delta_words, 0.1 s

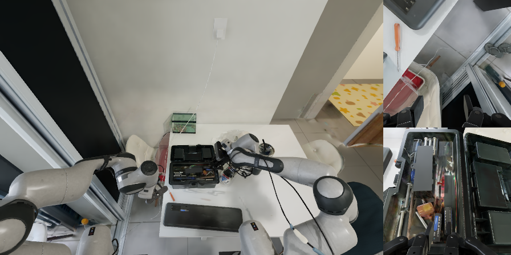R 147 1013 617, -58 82 0, -2 -2 100, 23. L -234 1000 444, -19 97 15, -75 -4 -66, 61. Camera 1146, 1 73 69, 100 -2 0

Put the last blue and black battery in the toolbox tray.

R right 5 up 37 near 16 tipnear 1 ccw 1 tipright 1 open 1 L left 40 up 29 away 8 tipaway 2 ccw 5 tipright 2 open 12
